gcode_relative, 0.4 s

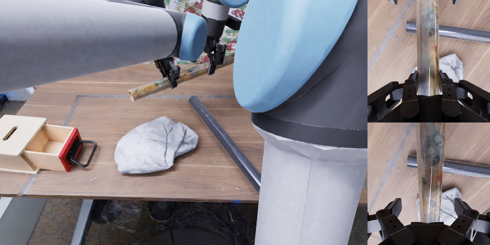R 654 -32 228, -11 17 -98, -82 -57 -1, 85. L 579 69 226, 12 -16 -98, -82 -57 -1, 30. Camera 18 19 621, 69 1 -72, 1 -100 0

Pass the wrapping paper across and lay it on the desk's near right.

T1 G91 G1 X0.2 Y0.5 Z0.1
T2 G91 G1 X0.0 Y0.0 Z0.0 A0.0 B0.0 C0.0 S0.4
